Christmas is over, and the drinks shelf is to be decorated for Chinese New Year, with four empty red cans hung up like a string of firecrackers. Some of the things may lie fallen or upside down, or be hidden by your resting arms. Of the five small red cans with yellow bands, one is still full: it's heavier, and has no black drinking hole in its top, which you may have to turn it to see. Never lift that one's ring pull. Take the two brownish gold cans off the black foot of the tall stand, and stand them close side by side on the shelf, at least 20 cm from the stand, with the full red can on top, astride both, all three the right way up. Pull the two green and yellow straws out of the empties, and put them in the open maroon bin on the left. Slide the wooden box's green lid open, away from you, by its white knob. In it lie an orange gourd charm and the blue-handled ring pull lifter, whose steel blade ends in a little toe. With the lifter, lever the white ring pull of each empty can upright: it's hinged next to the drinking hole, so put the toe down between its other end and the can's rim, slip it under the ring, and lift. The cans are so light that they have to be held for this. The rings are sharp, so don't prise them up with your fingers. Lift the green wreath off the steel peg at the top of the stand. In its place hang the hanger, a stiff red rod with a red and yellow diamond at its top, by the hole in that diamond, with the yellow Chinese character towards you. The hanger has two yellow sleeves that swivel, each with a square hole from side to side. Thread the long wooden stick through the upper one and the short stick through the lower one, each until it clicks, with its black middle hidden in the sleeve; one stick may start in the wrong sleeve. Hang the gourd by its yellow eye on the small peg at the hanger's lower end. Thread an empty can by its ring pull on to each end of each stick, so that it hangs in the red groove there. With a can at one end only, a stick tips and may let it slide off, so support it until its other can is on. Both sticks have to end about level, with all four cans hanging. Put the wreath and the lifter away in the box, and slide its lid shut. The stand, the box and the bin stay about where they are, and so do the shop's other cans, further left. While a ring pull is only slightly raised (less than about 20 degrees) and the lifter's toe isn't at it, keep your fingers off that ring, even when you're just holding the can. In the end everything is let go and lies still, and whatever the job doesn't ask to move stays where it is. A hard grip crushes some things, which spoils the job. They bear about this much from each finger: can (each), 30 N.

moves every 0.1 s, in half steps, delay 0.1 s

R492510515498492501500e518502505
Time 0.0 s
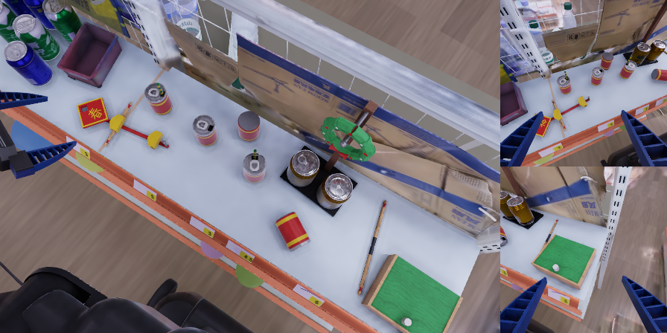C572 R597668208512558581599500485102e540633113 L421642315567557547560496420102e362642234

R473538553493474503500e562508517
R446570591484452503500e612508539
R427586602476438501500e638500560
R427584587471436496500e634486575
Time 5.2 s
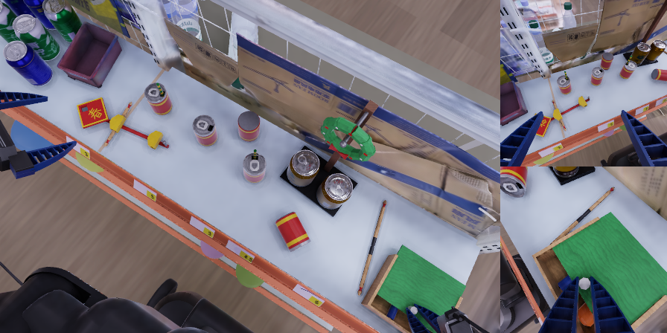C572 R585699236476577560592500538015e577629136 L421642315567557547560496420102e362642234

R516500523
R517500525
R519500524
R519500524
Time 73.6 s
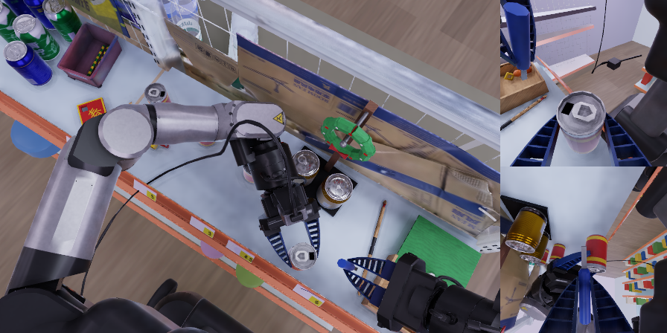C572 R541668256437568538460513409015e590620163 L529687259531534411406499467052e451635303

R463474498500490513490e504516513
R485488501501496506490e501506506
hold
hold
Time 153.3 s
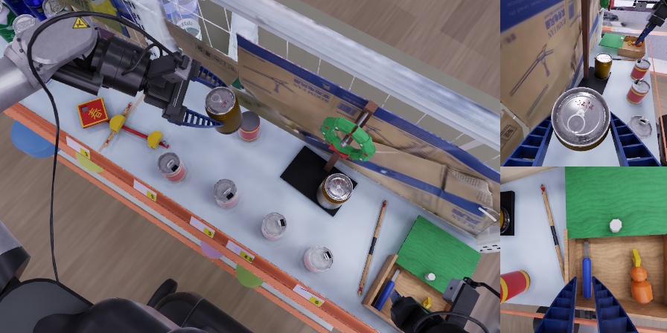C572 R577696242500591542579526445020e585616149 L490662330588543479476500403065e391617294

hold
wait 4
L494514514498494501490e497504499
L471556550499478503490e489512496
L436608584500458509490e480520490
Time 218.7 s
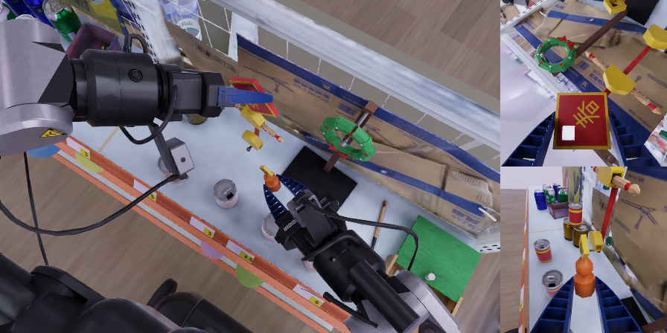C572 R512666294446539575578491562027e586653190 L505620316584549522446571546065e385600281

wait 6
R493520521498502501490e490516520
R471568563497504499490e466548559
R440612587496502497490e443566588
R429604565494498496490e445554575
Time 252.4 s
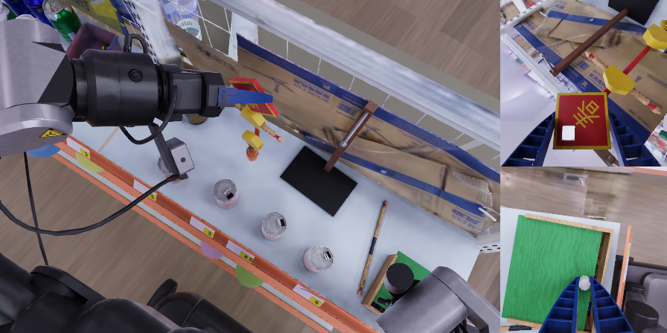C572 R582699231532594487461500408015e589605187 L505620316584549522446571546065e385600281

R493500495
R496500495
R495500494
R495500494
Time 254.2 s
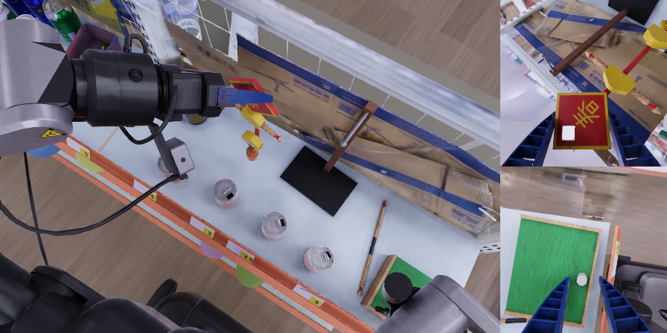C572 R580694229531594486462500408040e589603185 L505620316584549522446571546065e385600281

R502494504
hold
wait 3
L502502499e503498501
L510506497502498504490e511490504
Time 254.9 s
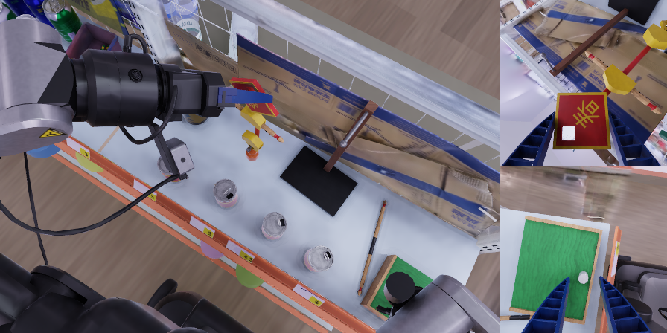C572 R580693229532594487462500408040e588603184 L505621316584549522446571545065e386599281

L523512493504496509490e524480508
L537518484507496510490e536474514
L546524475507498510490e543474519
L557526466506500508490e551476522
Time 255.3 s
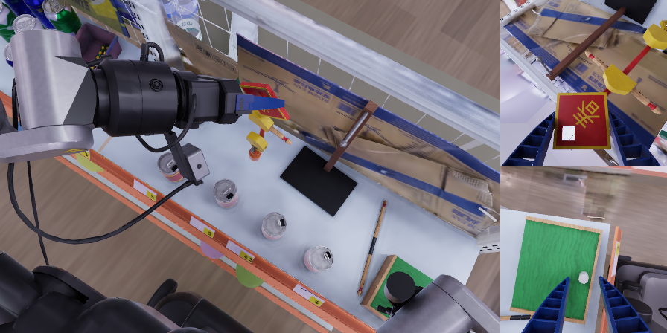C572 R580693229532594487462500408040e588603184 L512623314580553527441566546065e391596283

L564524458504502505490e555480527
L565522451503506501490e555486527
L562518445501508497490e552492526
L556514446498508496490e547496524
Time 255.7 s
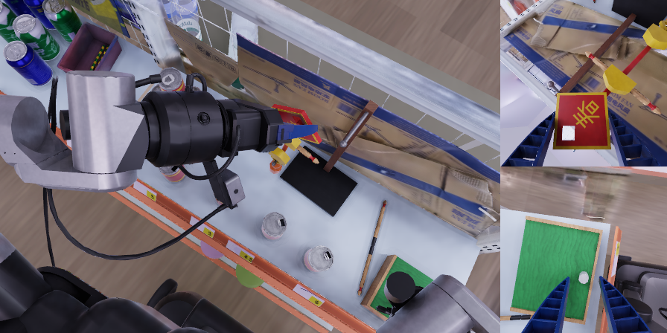C572 R580693229532594487462500408040e588603184 L524627305581553527442566548065e401592288

L544510454498508496490e538500519
L526506472e523502511
L509504487e509502505
L503502496
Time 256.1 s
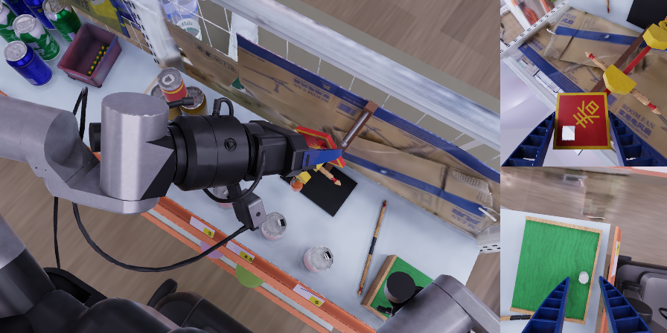C572 R580693229532594487462500408040e588603184 L530628299583551523444567549065e407592291

hold
hold
hold
hold
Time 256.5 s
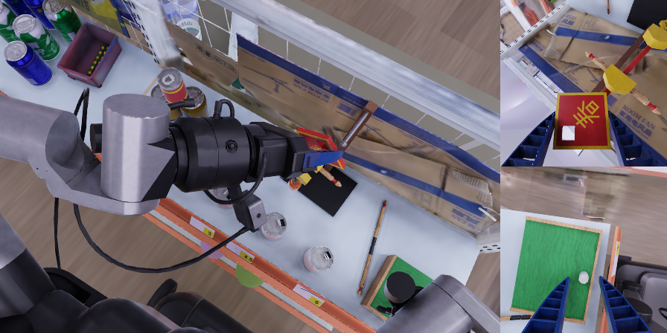C572 R580693229532594487462500408040e588603184 L531628299583551523444567549065e408592291

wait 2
L507508501497498499490e507502505
L524526499494492496490e529506515
L538538495491490495490e548508521
L534534488494494496490e543508519
L516516492e520506510
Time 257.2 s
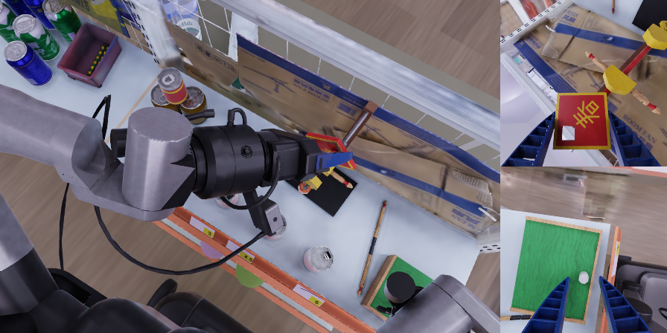C572 R580693229532594487462500408040e588603184 L537633299583550526444571542065e413593294

L505504496
hold
hold
hold
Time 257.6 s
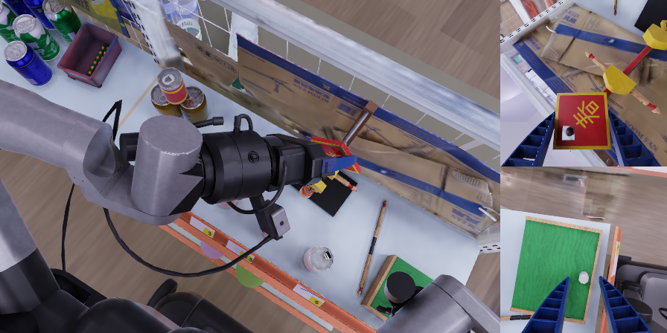C572 R580693229532594487462500408040e588603184 L537634298583550526444571542065e415594295

hold
hold
hold
hold
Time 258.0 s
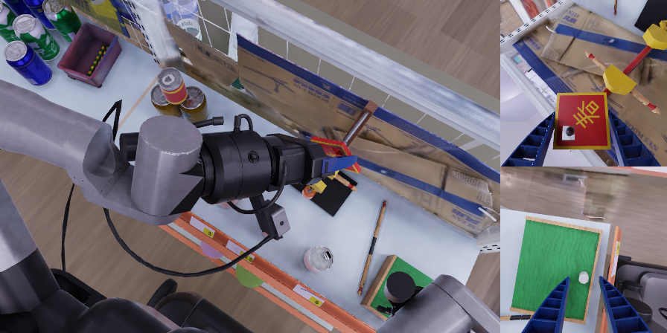C572 R580693229532594487462500408040e588603184 L537634298583550526444571542065e415594295

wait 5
L501500502
L502500504
L504500503
L505502506
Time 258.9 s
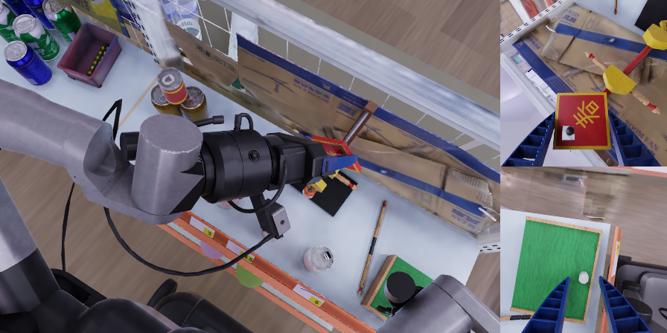C572 R580693229532594487462500408040e588603184 L538633299583550526444571542065e415594295

L507502510
L508502512
L510502511
L510502511
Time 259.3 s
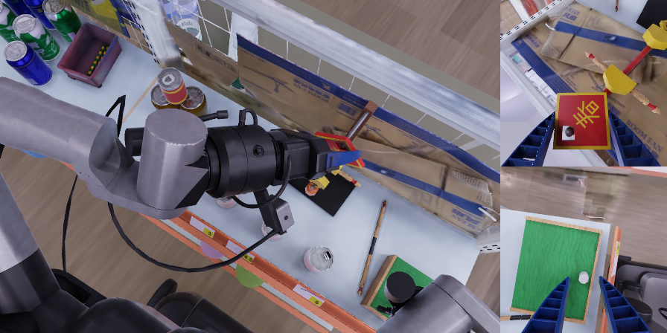C572 R580693229532594487462500408040e588603184 L539633301583549526444571543065e416594295

L508502512
L506504508
L505506506
L505506506
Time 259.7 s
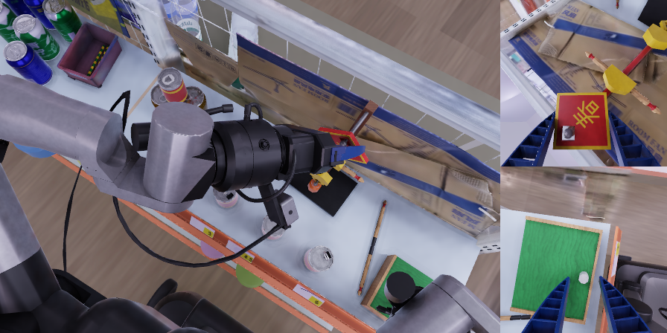C572 R580693229532594487462500408040e588603184 L541634302583550526444571542065e418594296

L504504509
L504506509
L506506508
L505506506
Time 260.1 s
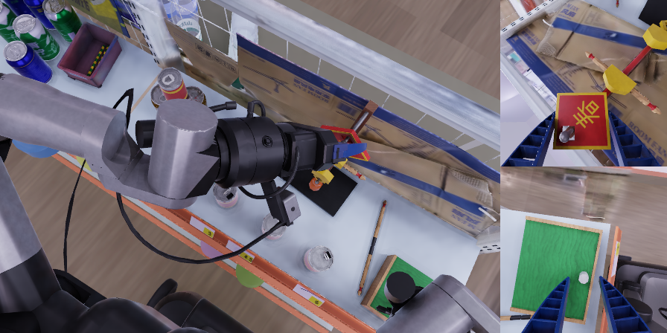C572 R580693229532594487462500408040e588603184 L542635304583550526444571542065e419595296

L505504506
L503504505
hold
L500500500500502500524
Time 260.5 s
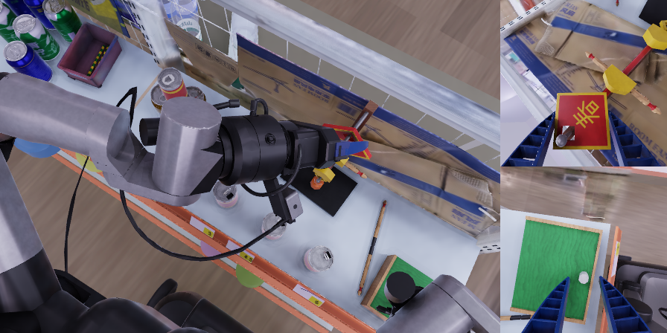C572 R580693229532594487462500408040e588603184 L542635304583550526444571542065e419595296

L500500500500502500524
L499500503500500500520
hold
hold
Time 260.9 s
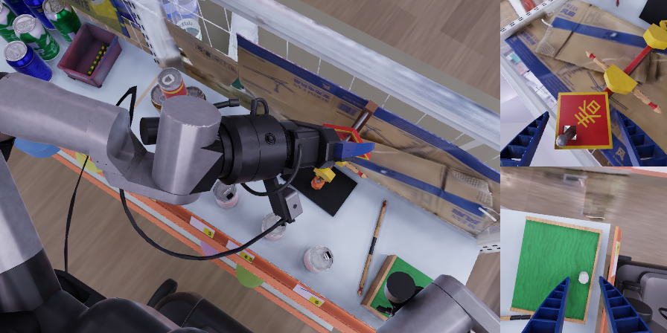C572 R580693229532594487462500408040e588603184 L542635304583550525444571543087e419595296

hold
hold
L493496499
L489494496
L488492494
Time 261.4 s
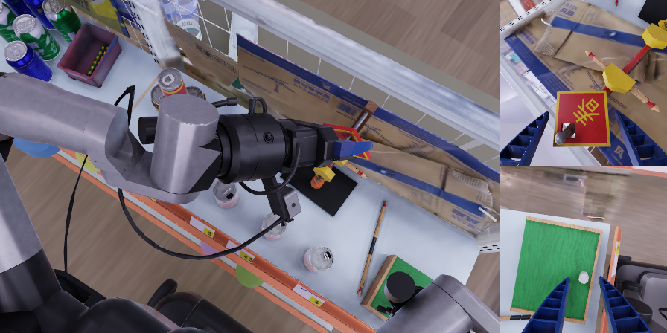C572 R580693229532594487462500408040e588603184 L541635305583550526444571542087e418595296

L489492492
L490492494
L490494494
L491494495
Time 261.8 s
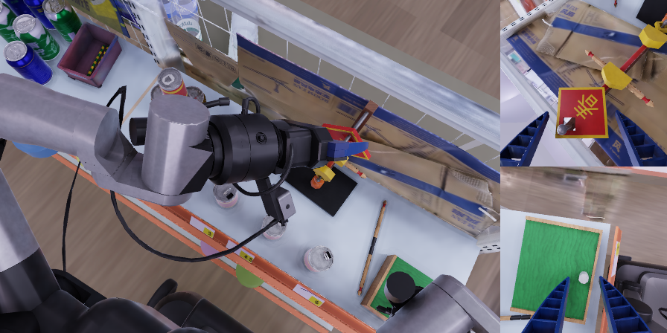C572 R580693229532594487462500408040e588603184 L539634304583550526444571543087e416595295

L493494495
L493494495
L493494495
L495494494
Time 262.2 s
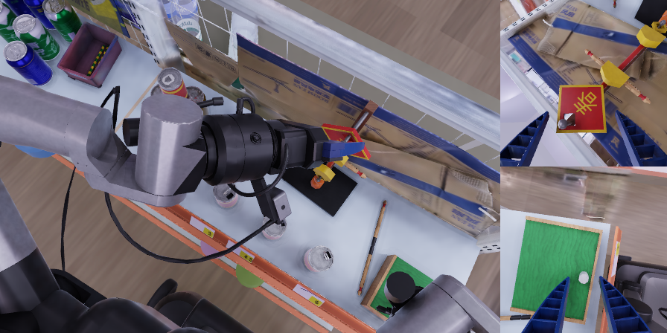C572 R580693229532594487462500408040e588603184 L538633304583550526444571542087e414595295

L495494494
L493494495
L494494496
L495494494
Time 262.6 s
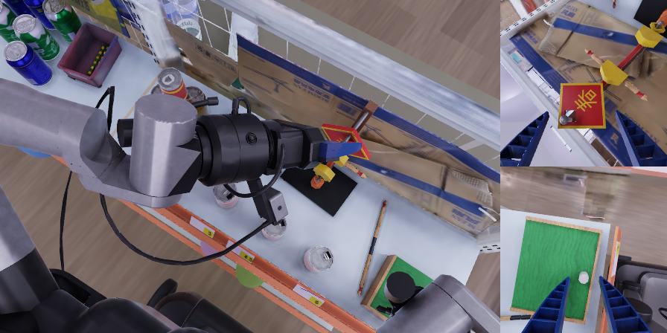C572 R580693229532594487462500408040e588603184 L536632303583550526444571542087e413594294

L495496494
L493496495
L494496496
L498496496
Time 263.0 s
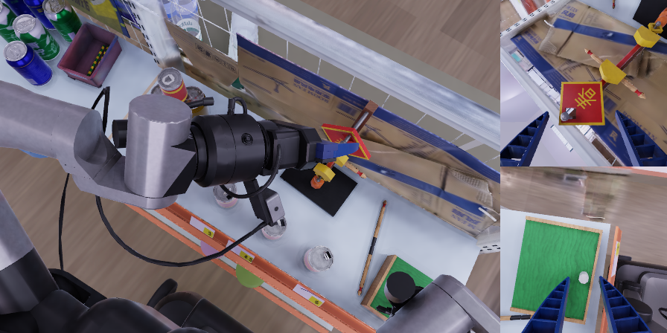C572 R580693229532594487462500408040e588603184 L535631303583550526444571542087e412594294

L500498496
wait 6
L487494504486490498500e488504499
L459482511459474493500e468514498
L452480515454470493500e460516495
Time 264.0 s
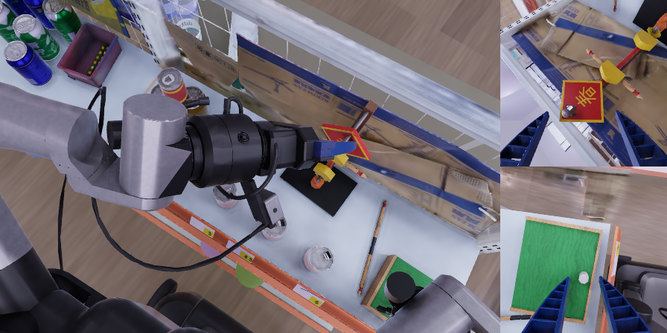C572 R580693229532594487462500408040e588603184 L531630303582552525442577528087e410595293

L474488510478484495500e479510497
L495496503
hold
hold
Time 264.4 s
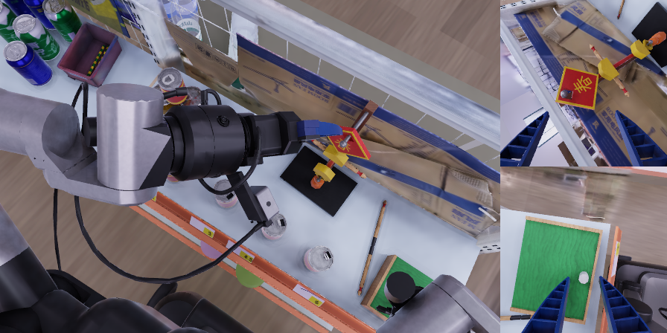C572 R580693229532594487462500408040e588603184 L528628304581553526442580516087e406596293

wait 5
L500504504496498502500e503500501
L500514518487492504500e509502505
L499528534473484509500e520502508
L497542544461476512500e528504513
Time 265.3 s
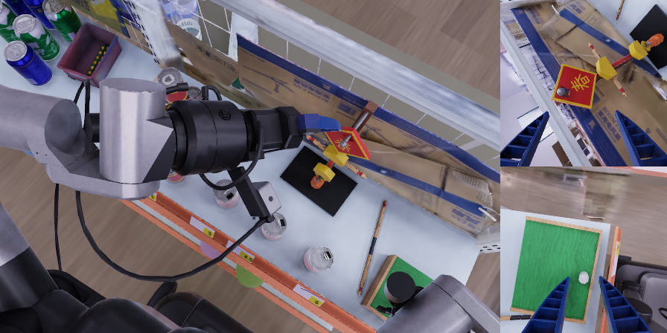C572 R580693229532594487462500408040e588603184 L528631307578557525440580505087e408597294

L497550544450472516500e536506516
L496558538442470517500e545508518
L498560528435468518500e549512518
L500558513431470518500e552514519
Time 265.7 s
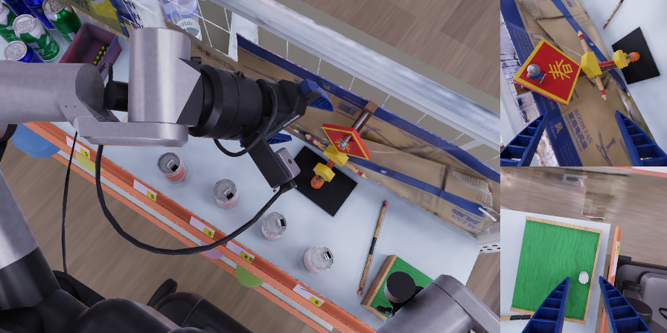C572 R580693229532594487462500408040e588603184 L527642314566574513435565461087e416598297

L503548501430472516500e553518517
L507536492431474514500e550520516
L513524485434478510500e549520514
L518510482438482506500e544520512
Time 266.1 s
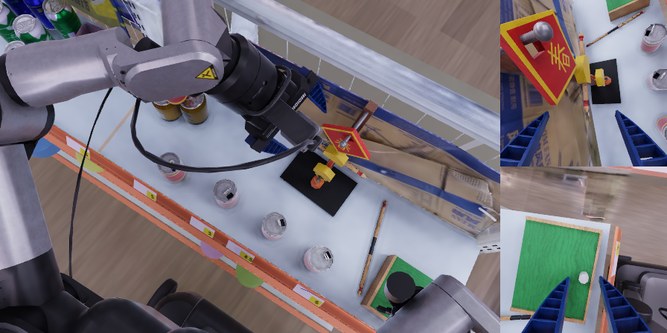C572 R580693229532594487462500408040e588603184 L528649312558580485440529425087e426602300

L519500484448486503500e537520508
L517496485458488500500e532518507
L514494489469492500500e522514505
L508496494479496499500e515508504
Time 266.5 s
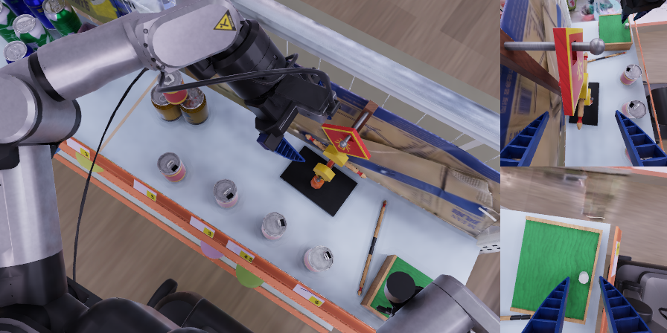C572 R580693229532594487462500408040e588603184 L531648309560573466447503415087e432605302

L504498500493498499500e507504501
hold
hold
hold
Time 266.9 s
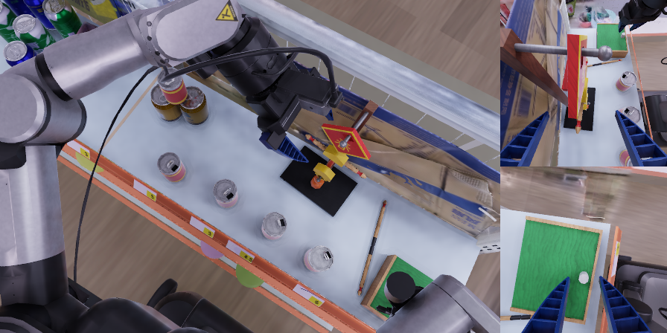C572 R580693229532594487462500408040e588603184 L532648309560571464448501415087e434606302

hold
L505508497500500500492
L511512495500500500492
L512514492498500501484
L510512493498500501484
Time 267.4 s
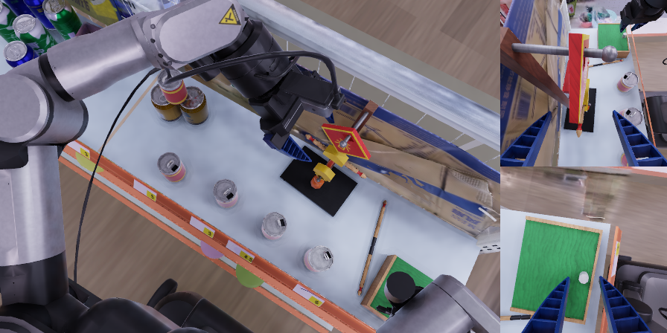C572 R580693229532594487462500408040e588603184 L533649308560571464448501415075e434606302

L508512494500500500484
L506510495501500502484
L505510493499502503484
L506506495500502500484
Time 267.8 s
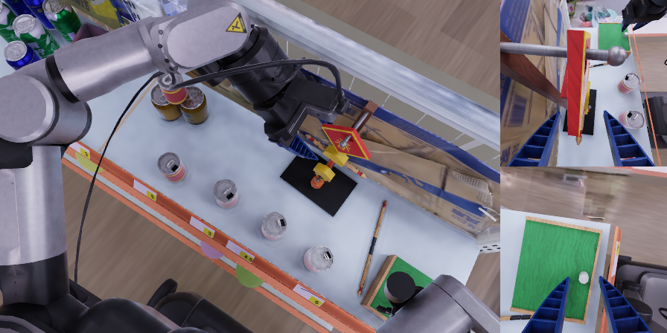C572 R580693229532594487462500408040e588603184 L535651307560572464448500415050e435607302

L506506495500500500486
L505506496500500500491
L505506496
L504506494
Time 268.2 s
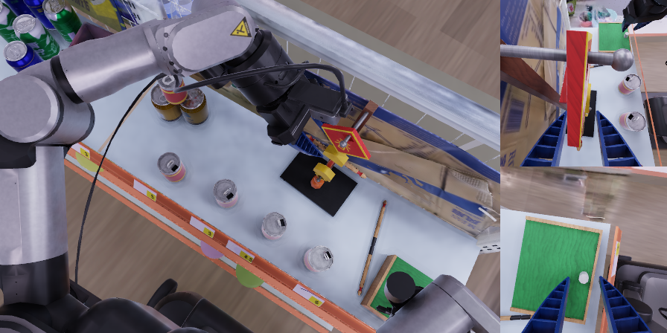C572 R580693229532594487462500408040e588603184 L536652307560571464448500414036e436607302

L505506493
L505508496
L505508496
L505506496
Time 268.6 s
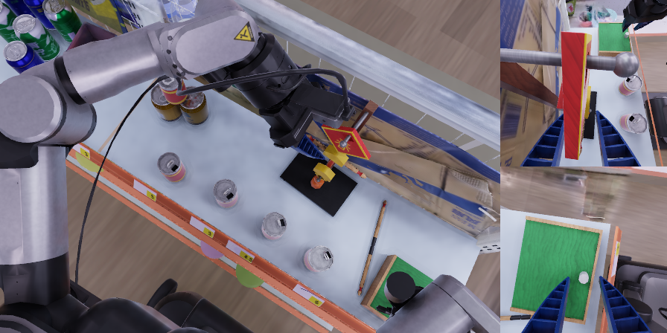C572 R580693229532594487462500408040e588603184 L537654307560571464448500415036e437608303

L504506494
L504506494
L505506496
L503504496500500500492
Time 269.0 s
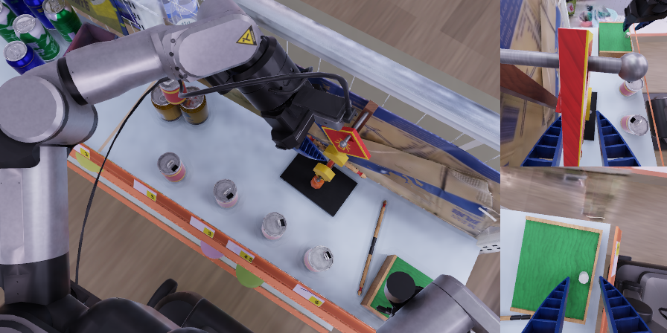C572 R580693229532594487462500408040e588603184 L538655306560571464448500415036e437608303

L501502497500500500492
L499502498498500501484
L500500500498500501484
L499500498500500500485
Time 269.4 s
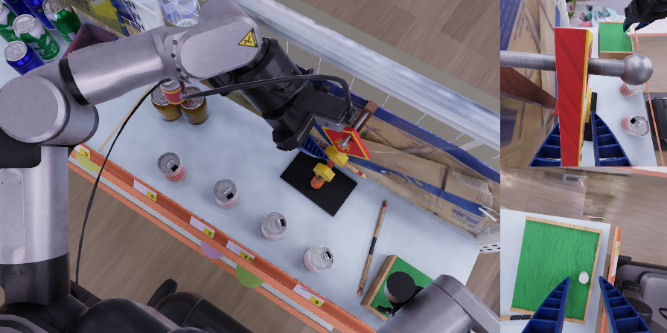C572 R580693229532594487462500408040e588603184 L538655306560571464448500414017e437608303

L499500498500502500489
L499500498500500500493
L500500500500500500493
L500500500500500500493
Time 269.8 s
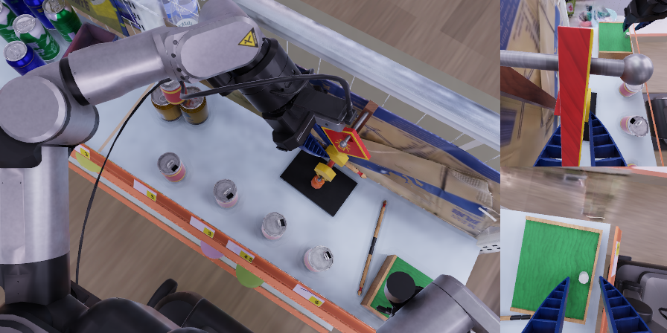C572 R580693229532594487462500408040e588603184 L538655305560571464448500415017e437608303

hold
hold
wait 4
R499490525510494502500e501498488
R498468570530482503500e499494467
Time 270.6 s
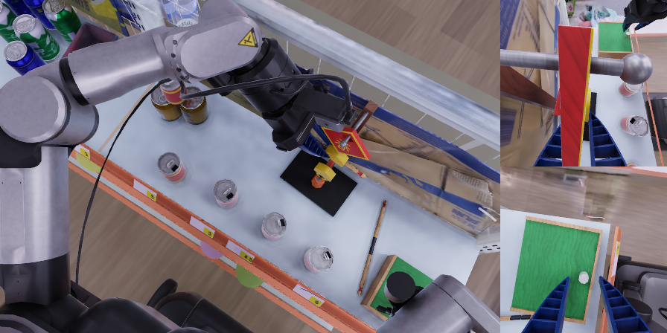C572 R580693231531594489463502407040e588603183 L538655306560571464448500415017e437608303

R497458581537480502500e499494461
R498474541521490501500e498496479
R498494510
hold
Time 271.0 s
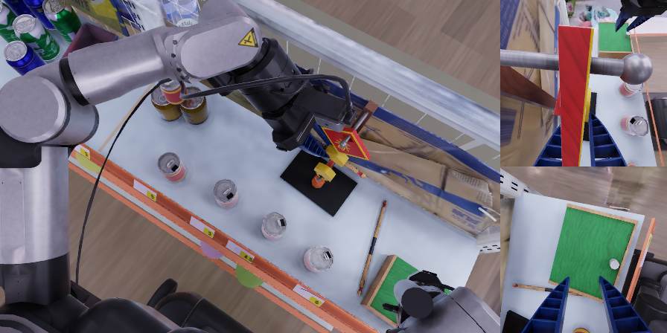C572 R580687241531595507471517406040e588602179 L538655306560571464448500415017e437608303

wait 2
R501500506502498499500e500500500
R506496522508494498500e501500497
R510492544516488497500e501500493
R519484566524484495500e501502488
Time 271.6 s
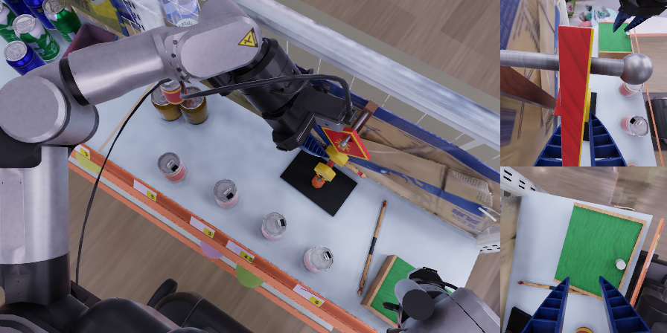C572 R581686246531594515476523406040e588602178 L538655306560571464448500415017e437608303

R522474583531480491500e501502484
R527458598539476488500e499502480
R525442606541470484500e499502476
R524426609544464481500e499504474
